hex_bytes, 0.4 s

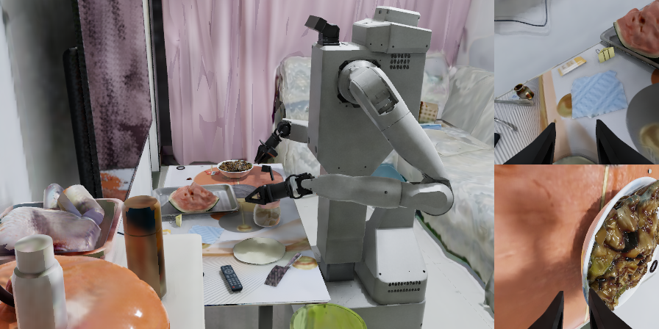R 53 812 2278, -61 78 -10, -77 -62 -12, 21. L 9 716 1604, -93 34 17, 29 34 90, 34. Camera 887, 0 34 94, 100 0 0

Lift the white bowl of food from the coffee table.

7FE8308CB800800800C168008008008008008009A9
